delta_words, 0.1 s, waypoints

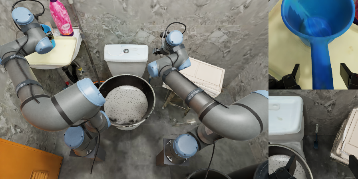R 204 762 743, -1 87 50, 100 0 1, 88. L -551 658 726, -26 87 42, 85 -1 53, 69. Camera 1666, 1 86 51, 100 -1 0

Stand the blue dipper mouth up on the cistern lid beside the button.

R right 0 tipaway 0 L right 1 tipaway 0 close 3
